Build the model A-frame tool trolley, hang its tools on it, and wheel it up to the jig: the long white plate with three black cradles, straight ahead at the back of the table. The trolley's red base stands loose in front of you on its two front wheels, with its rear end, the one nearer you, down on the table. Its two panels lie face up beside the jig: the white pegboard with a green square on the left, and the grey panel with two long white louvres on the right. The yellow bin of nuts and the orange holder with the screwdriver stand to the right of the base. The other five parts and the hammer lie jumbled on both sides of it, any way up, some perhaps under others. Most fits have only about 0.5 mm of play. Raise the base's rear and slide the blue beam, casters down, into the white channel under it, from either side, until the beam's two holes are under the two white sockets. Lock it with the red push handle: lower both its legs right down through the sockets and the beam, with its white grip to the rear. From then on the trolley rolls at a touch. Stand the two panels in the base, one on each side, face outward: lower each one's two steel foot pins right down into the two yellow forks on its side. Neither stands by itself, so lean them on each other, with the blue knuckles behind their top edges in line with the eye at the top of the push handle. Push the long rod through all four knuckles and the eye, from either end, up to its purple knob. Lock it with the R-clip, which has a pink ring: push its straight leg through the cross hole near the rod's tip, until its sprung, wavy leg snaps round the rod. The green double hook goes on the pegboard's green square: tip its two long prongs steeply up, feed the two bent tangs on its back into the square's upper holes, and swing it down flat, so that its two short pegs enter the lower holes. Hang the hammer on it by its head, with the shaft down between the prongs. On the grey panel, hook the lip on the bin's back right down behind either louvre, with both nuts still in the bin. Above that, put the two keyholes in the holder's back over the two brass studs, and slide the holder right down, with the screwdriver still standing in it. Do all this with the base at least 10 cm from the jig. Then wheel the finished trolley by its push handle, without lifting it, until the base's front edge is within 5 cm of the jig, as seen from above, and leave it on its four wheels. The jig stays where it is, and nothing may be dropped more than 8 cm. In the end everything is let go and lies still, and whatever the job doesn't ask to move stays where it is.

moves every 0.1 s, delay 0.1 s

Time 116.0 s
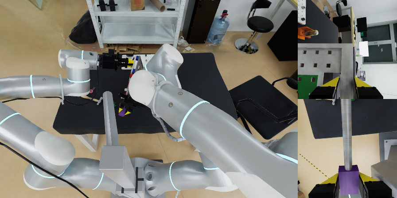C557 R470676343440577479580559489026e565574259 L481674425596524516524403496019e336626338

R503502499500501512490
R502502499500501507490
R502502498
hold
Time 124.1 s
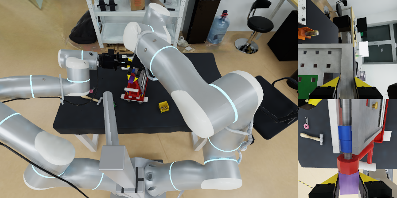C557 R478675394463589475593535486026e542580298 L480674425596524516524403496019e336625337

R499501503
R499501502
R500501502
R500501502
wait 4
R500501502500500500524 L500500500500500499514
R500501502500500500524 L500500500500500499512
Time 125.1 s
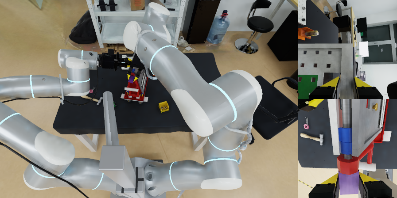C557 R478675394463589475593535486027e542580299 L480674425596523516524403496019e336625337

R500501501500500500519 L500500500500500500509
hold
hold
hold
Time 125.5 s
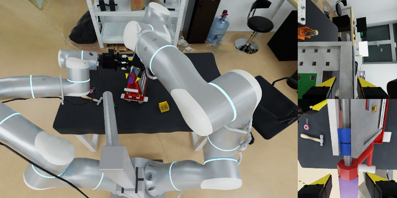C557 R478675395463589475593535486048e542580299 L480674425596523516524403496029e335626337

hold
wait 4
R505487504 L487496498500500500513
R511473508 L474493495500500501513
R510471510 L472495497500498502507
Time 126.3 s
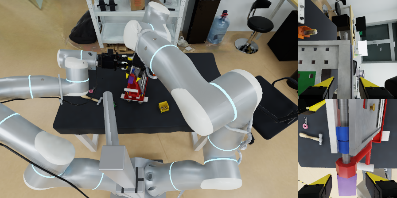C557 R480673395464590474593533486048e543580299 L478673424596522515523403496038e335624335

R511470512 L470496496
R514469510 L470493492500500502500
R512473510 L473494496
R520486510504499500500 L484498500
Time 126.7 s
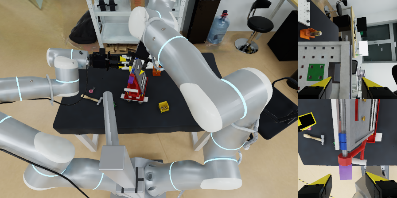C557 R484662398464590474593534487048e548579300 L468670422596524515525403496041e332617325

R531500506505498497500 L494501500
R535504503505499497500
R535507502505498497500
R537508502504498496500
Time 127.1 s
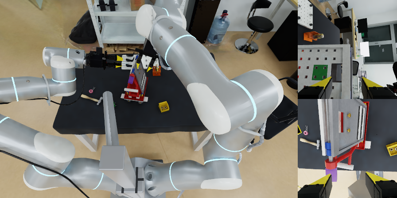C557 R496662401468592480595531492048e551577298 L465670422595525516526404496041e332615322

R537510502504499496500
R523506501503500498500
R523507499503499498500
R530508501504497497500
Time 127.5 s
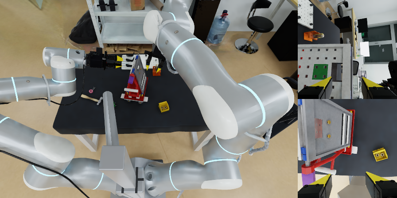C557 R508665402472595485596527496048e553576294 L465670422595525516526404496041e332615322

R537510501504498497500
R524507501503500498500
R524507500503500498500
R530507501504498497500
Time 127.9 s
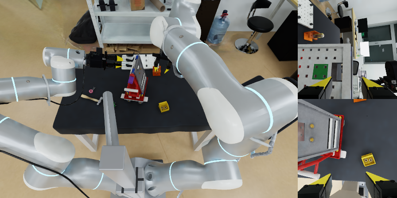C557 R519668403477597490597524501048e555575291 L465670422595525516526404496041e332615322

R537510501504498496500
R524507500503500498500
R523507499503500498500
R530508502504498497500
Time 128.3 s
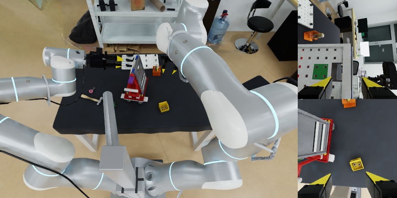C557 R530671405481598495598519505048e556574288 L465670422595525516526404496041e332615322

R537511502504498496500
R525508499502500498500
R524507498503500498500
R530507502505498497500
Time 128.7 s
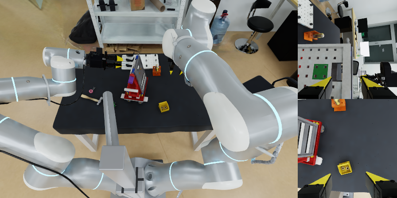C557 R541674406486599500599514509048e557574286 L465670422595525516526404496041e332615322

R537511501504498497500
R525509499 Le503495499
R524508499502500498500 Le503495499
R530508502505498497500
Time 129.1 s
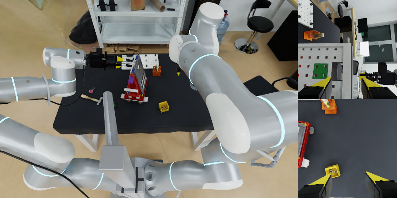C557 R552677407489599506599510513048e557574284 L465670422595525516526404497041e332614321

R534510501505499497500
R525509498502500498500
R520507498501500498500
R518505501503499498500
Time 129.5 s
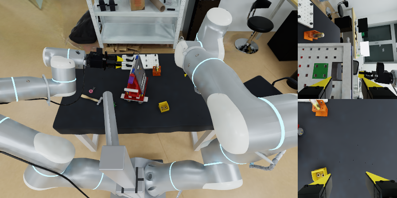C557 R563680408493599511599505516048e557573283 L465670422595525516526404497041e333614321

R518505500502500498500
R515505498501500498500
R512503500
R510503500501500499500
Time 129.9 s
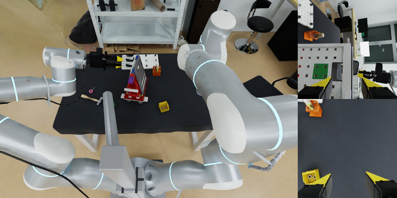C557 R568681408495599514598502518048e556573283 L465670422595525516526404496041e333614321

R509502500
R508503499501500500500
R507502500
R506502499501500499500
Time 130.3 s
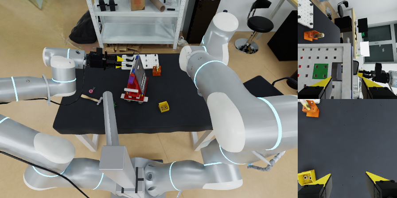C557 R572682408496599516598501518048e556573283 L465670422595525516526404496041e333613321

R506502500
R504502499
R502500499
hold
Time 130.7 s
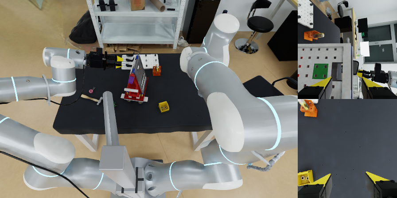C557 R573683408497599517598500518048e556573283 L465670422595525516526404496041e333613321

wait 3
L500500500501500500500e500500500
L498501500504501502500e499501499
L496502500508502504500e498501498
L493503502513503506500e498501497
